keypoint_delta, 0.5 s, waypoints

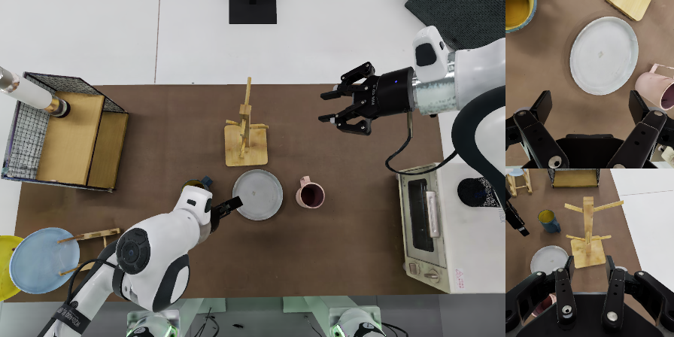R 164 485 207, -70 71 9, 13 -1 99, 47. L -69 712 -15, 34 92 19, 81 -39 45, 88. Camera 882, 1 99 15, 100 -1 0

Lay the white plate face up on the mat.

done
